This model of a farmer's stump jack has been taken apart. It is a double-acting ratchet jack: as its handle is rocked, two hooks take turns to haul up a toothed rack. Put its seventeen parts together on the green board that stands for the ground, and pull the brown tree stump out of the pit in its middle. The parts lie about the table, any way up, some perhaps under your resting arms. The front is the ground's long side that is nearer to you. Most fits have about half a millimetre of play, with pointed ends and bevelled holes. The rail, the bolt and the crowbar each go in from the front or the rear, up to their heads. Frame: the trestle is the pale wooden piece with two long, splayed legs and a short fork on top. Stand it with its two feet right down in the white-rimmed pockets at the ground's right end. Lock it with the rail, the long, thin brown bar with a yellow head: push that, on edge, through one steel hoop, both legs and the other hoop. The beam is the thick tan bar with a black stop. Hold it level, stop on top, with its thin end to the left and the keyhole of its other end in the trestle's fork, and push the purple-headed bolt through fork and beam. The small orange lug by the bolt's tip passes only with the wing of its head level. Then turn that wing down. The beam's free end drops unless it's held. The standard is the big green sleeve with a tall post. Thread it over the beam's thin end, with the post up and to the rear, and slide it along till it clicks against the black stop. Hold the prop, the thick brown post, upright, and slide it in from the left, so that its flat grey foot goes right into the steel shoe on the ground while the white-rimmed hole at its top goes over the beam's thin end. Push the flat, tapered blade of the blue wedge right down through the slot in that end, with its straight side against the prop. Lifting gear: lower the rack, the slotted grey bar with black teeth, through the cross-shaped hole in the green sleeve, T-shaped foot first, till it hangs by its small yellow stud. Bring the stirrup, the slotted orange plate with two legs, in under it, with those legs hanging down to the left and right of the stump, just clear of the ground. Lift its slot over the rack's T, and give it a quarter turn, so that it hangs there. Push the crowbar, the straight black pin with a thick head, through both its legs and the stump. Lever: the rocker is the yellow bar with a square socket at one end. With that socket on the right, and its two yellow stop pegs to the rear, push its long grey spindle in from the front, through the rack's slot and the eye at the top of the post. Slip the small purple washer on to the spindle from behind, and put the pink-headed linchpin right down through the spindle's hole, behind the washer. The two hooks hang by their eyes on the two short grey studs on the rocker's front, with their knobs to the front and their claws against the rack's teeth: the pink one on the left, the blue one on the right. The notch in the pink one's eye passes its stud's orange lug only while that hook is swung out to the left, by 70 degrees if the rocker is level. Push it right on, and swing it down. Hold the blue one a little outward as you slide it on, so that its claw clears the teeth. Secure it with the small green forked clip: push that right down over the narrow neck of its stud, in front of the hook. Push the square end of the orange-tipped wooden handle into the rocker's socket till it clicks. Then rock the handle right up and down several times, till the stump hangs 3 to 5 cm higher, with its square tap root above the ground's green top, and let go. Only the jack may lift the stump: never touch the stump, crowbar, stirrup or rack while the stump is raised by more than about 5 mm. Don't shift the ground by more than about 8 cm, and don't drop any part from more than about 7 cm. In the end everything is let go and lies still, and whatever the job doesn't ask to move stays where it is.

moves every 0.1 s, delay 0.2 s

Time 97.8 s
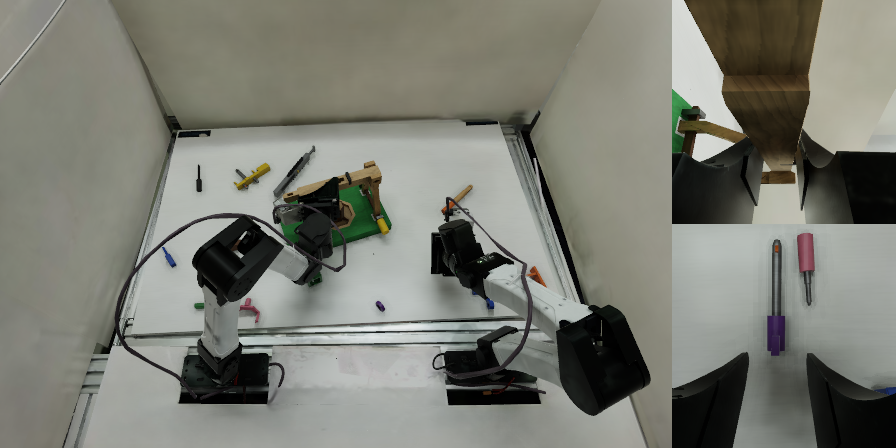C558 R564723365500574568600501498046 L493697406496499600499400499024

hold
R499507505502500500493
R498512510503501501493
R497517513504501501494
R498519510503501501500
R500519504
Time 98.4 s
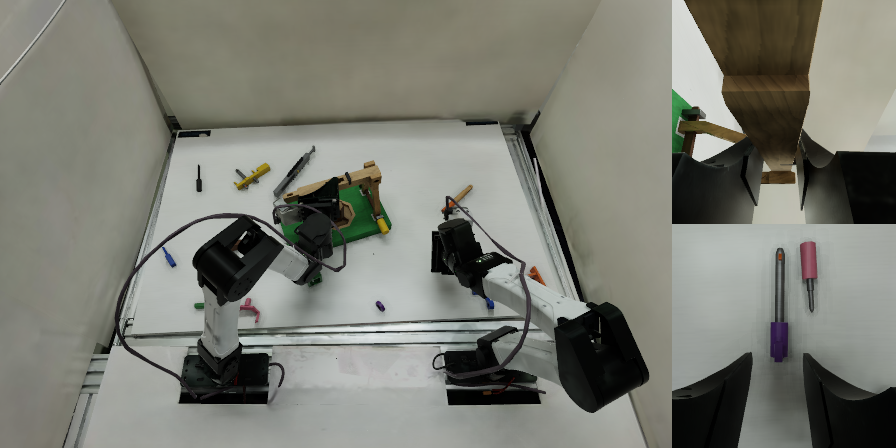C558 R563724368500572570600502498040 L493697406496499600499400499024

R502516501501500500500
R503516498499500499500
R504518496
R505519494497500498500
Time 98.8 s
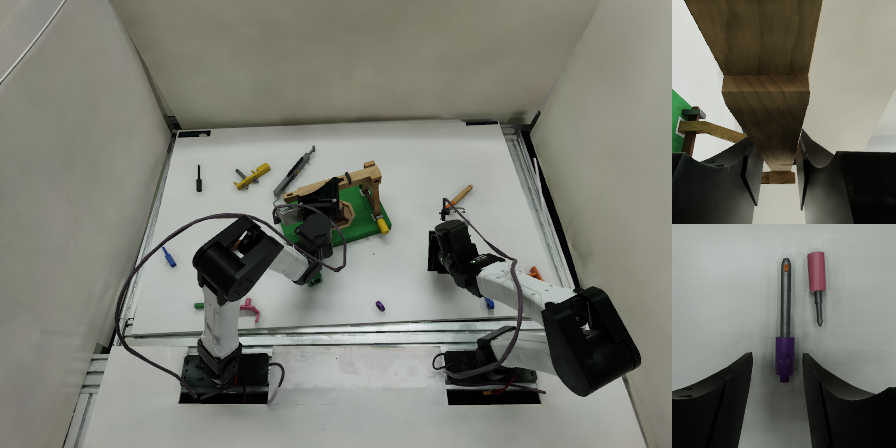C558 R562727370499570571600503498040 L493697406496499600499400499024

R506520493496500498500
R506517493496500498500
R505514494497500499500
R504512493
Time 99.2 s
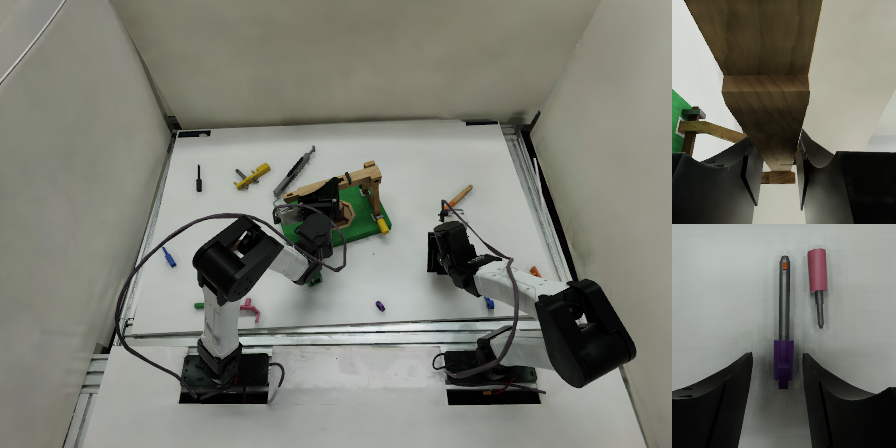C558 R563730370500572570600502498040 L493697406496499600499400499024

R503511493
R503511492
R503511492
R502510493
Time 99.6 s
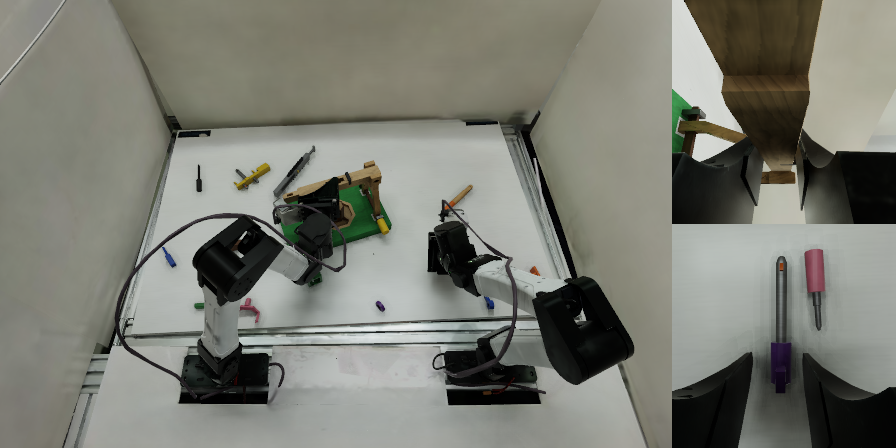C558 R563731370500571570600502498040 L493697406496499600499400499024

R501506496
R500502499
hold
hold
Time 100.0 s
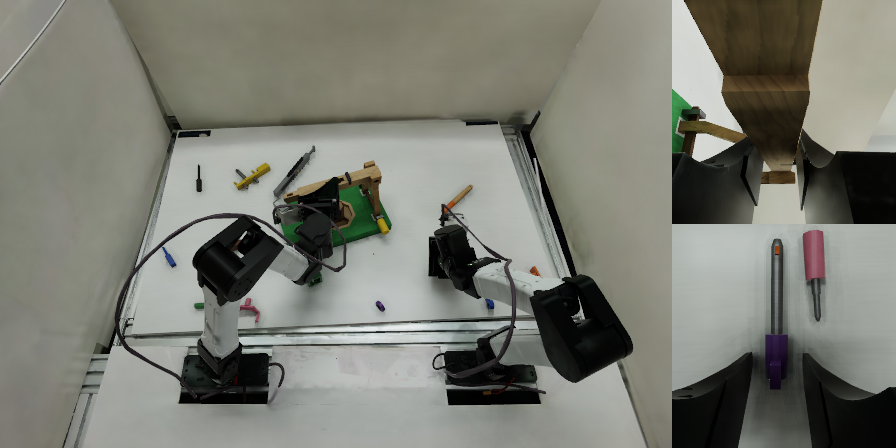C558 R564733368500573568600501498040 L493697406496499600499400499024

hold
hold
R501501499500500500461
R501501499500500500461
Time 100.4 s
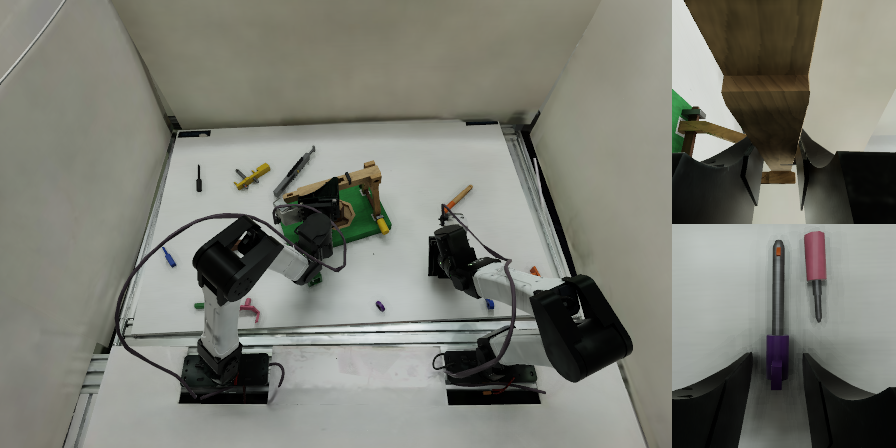C558 R564733368500573568600501498040 L493697406496499600499400499024

R500501499500500500474
R500500499500500500485
R502504494497500499485
R504507490495500498485
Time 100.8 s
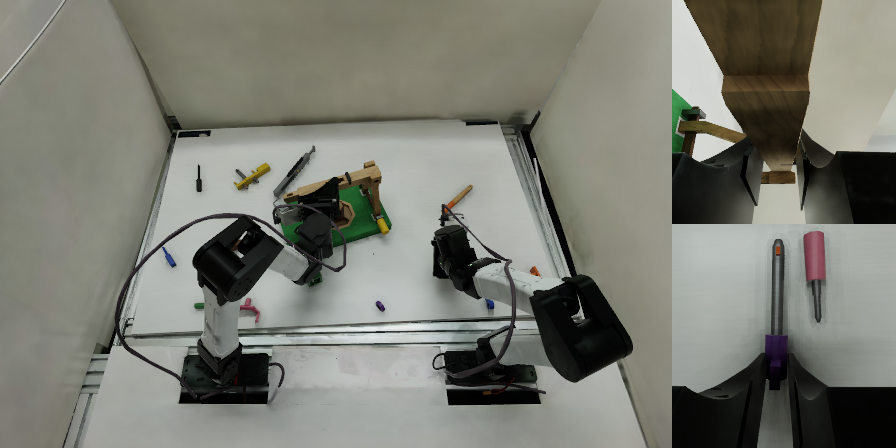C558 R564733368500573568600501498016 L493697406496499600499400499024

R501497490495500500490
R497488491495500502490
R492473496498500509490
R486459504503501516490
R482456510506503523490
R480461510507504526490
R480471506504503528490
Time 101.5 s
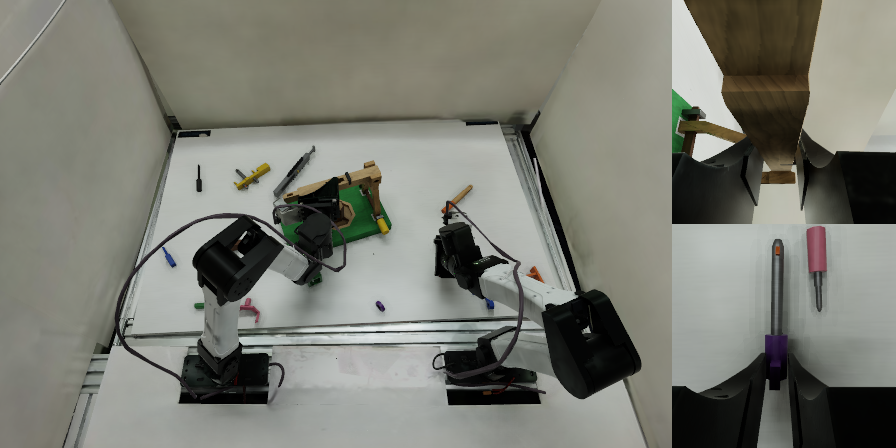C558 R562726368493572569599511498016 L493697406496499600499400499024

R479476504504502529490
R479476504504501530490
R477475505505500531490
R476474505506499531490
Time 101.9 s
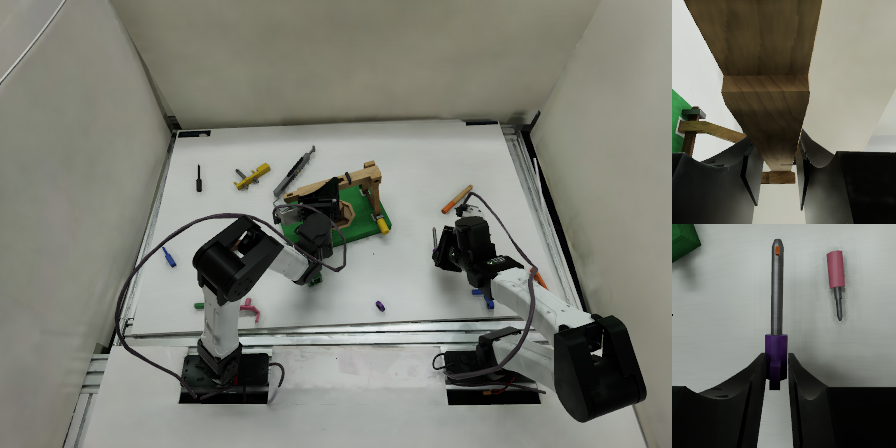C558 R560720369480566572594534494016 L493697406496499600499400499024

R476473506506498531490
R476471506507497532490
R477468507507496532490
R477466507507495532490
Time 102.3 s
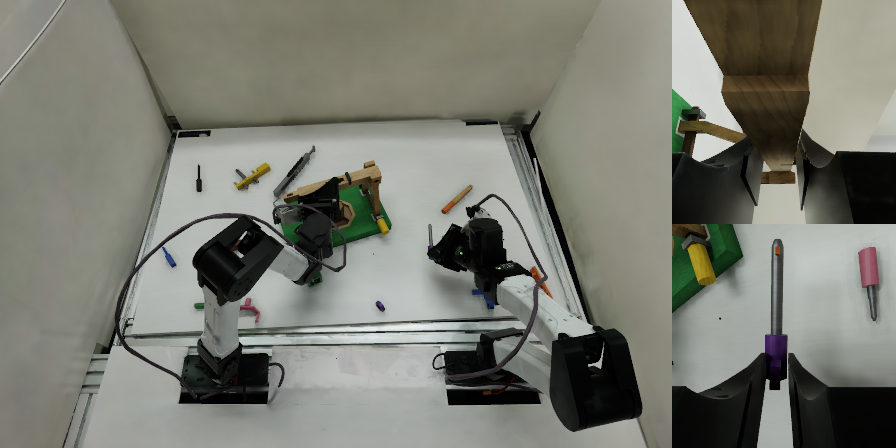C558 R556717369465558574582557494016 L493697406496499600499400499024

R476464507507494531490
R476464506507492531490
R477466505506491530490
R478467505505489530490
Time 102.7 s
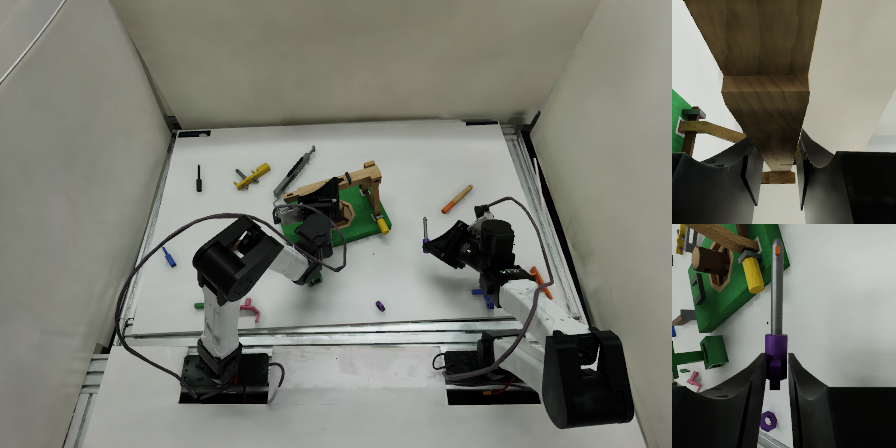C558 R552711371450543575563578497016 L493697406496499600499400499024

R478465504506488529490
R477464504505486528490
R477463503505485528490
R475463503503484527490
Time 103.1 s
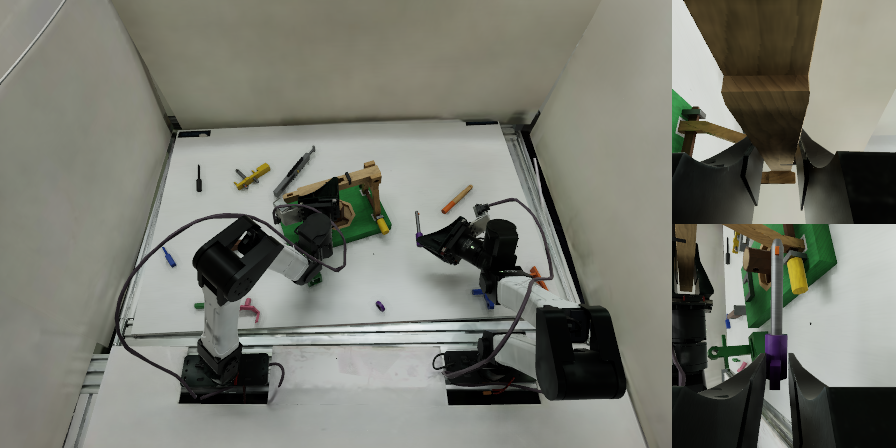C558 R547707373436529572541591500016 L493697406496499600499400499024

R475464503502483526490
R473465508501482524490
R473465513501481522490
R472466519503483517490
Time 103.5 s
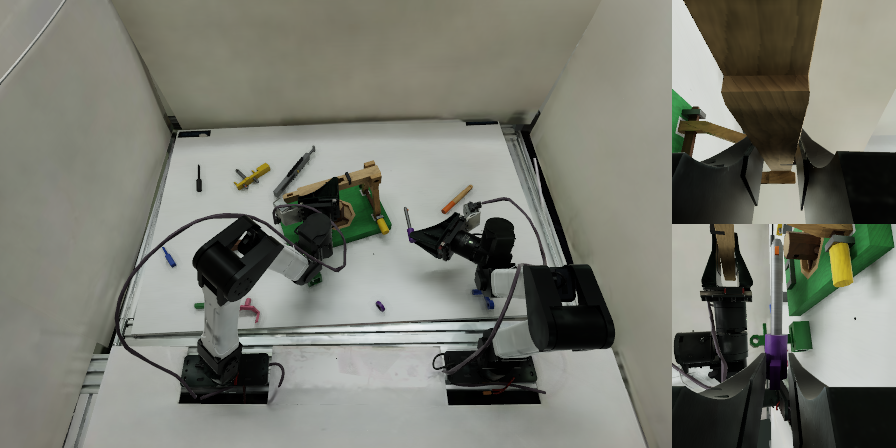C558 R542704374424516563518598497016 L493697406496499600499400499024

R474470518504485513490
R478475515504488509490
R482481512503490506490
R485486510502492505490
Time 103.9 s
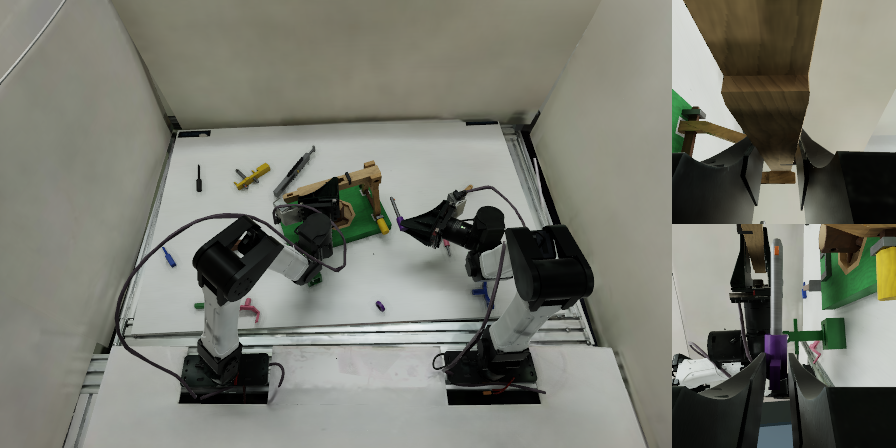C558 R535699381415505553505600498016 L493697406496499600499400499024

R487488508502494503490
R489490508502495503490
R490490508503496502490
R490490510503496502490
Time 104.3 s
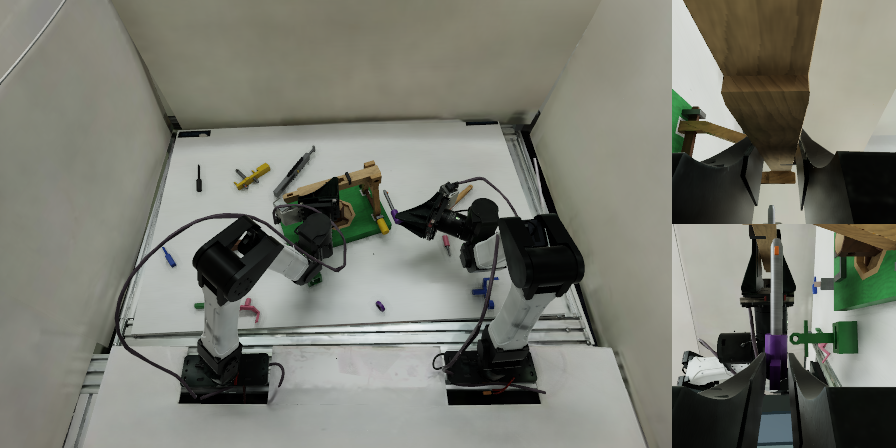C558 R533698384413502550502600498016 L493697406496499600499400499024

R490491510503497501490
R491491507503497501490
R492492504502497501490
R493494502501497501490
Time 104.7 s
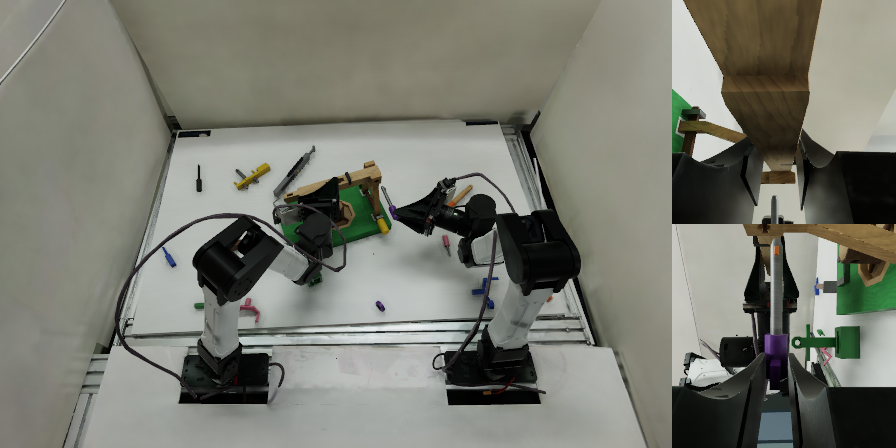C558 R532697386413501549501600500017 L493697406496499600499400499024

R493494502
R493494502
R493494502
R494495502
R497498500
